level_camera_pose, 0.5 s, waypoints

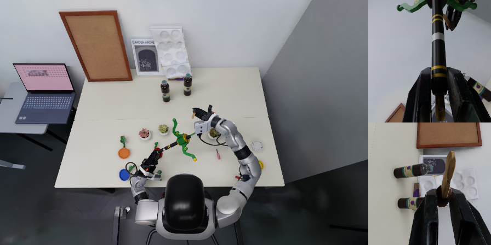R 52 737 421, -73 28 63, -3 -92 39, 12. L -115 828 257, 57 -54 62, 62 78 10, 15. Camera 1030, 0 90 44, 100 -1 0
R513684355427528563497408539012 L471707314557446562562578510015

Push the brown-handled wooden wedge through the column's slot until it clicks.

R507679342421546541452413506000 L471707314557446562562578510000
